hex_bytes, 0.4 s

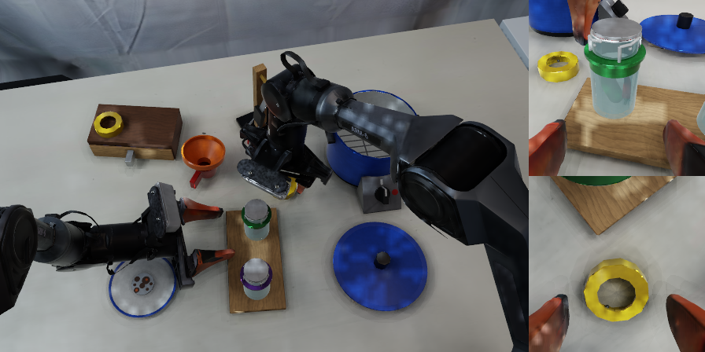R 31 703 423, -1 100 0, -84 -1 55, 65. L -72 704 315, 90 35 26, 28 0 -96, 65. Camera 743, 0 86 52, 100 0 0

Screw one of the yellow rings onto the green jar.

8047DB8948008008005608057FC8077EC80981556E
